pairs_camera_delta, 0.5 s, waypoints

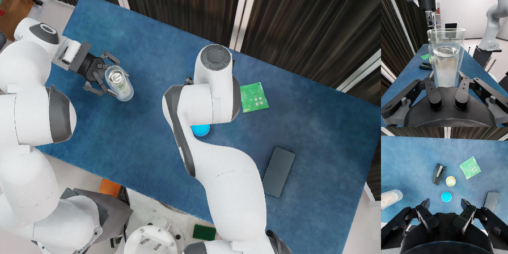R 49 -90 1302, -2 21 98, 94 33 -5, 85. L -224 -135 1367, 83 47 29, -44 88 -17, 59. Camera 1473, -1 -19 -98

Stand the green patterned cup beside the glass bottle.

R: position x=+24 y=+0 z=+64 rotation rx=+1.0 ry=-1.0 rz=-13.2 grip=+1 | L: position x=-54 y=-17 z=+36 rotation rx=-1.0 ry=+2.2 rz=+0.9 grip=-40
